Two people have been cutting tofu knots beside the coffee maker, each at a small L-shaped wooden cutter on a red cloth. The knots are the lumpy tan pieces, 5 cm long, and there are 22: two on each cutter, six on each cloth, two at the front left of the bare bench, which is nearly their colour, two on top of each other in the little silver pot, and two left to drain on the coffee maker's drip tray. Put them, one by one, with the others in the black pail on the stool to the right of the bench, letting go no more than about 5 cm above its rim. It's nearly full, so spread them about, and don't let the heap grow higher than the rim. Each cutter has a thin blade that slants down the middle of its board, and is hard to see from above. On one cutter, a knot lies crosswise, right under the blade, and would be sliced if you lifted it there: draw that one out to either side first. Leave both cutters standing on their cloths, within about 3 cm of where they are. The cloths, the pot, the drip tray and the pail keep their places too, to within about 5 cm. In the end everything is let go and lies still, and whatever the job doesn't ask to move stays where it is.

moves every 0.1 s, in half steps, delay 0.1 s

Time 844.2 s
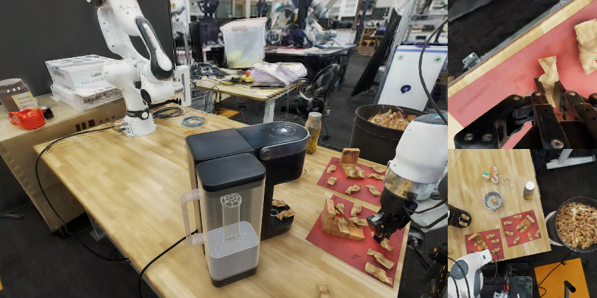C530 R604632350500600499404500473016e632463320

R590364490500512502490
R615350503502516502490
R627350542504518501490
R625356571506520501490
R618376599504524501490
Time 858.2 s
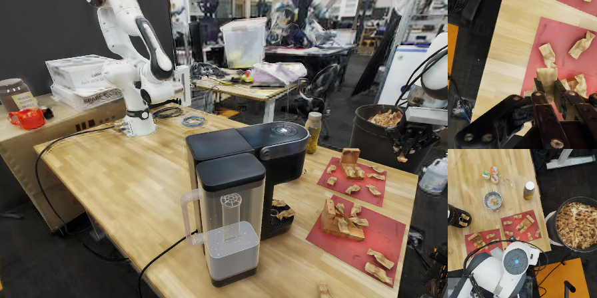C530 R640595403499600503407498537016e655455312

R605454656494502499490
R608468662493502497490
R609480666491502498490
R614494669491500498490
R615502673491500498490
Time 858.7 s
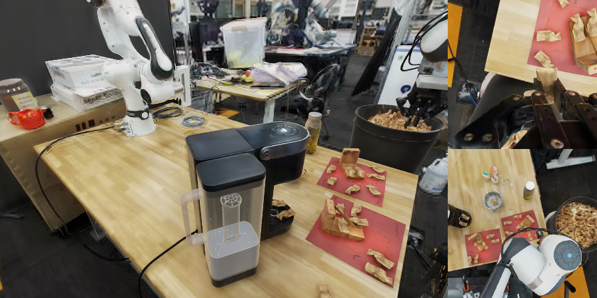C530 R660582428499600503408497540016e657459322

R613528665493500497490
R607550654493500497490
R588586623493498497490
R573610597491498498490
R553612571492498500490
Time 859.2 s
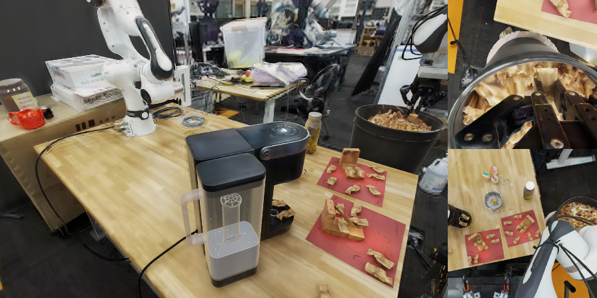C530 R679586451499600503409498541016e659470340

R537602554494498499490
R522572538496498499532
R512546530498498498532
R507528523498498498532
R506520519500498500523
